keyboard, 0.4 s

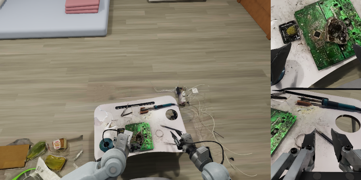R 221 863 274, -38 48 79, 89 -2 45, 25. L -31 868 228, 17 85 50, 95 -1 -30, 92. Camera 1219, 0 84 55, 100 0 0

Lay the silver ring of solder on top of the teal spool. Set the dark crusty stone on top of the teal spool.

R> a19 f24 s11 k6 q6 l3 x1 L> d25 f1 w11 k8 j2
